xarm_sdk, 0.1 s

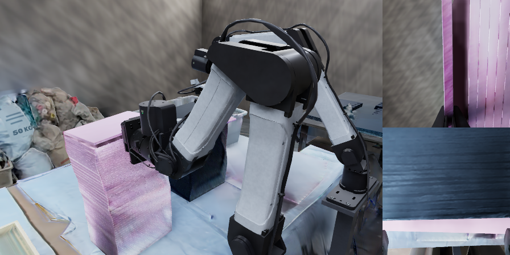R 457 -177 334, 17 -2 -99, -2 -100 2, 98. L 415 201 391, 97 -23 -7, -8 -5 -100, 6. Camera -188 589 655, 66 -67 -34, -71 -70 0
right.set_servo_cartesian([456.6, -177.2, 334.2, 179.1, -9.6, -0.8])
right.set_gripper_position(850)
left.set_servo_cartesian([414.5, 200.7, 390.5, -93.9, -3.9, -103.0])
left.set_gripper_position(51)

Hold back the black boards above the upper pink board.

left.set_servo_cartesian([414.5, 200.7, 390.6, -93.9, -3.9, -103.0])
left.set_gripper_position(0)
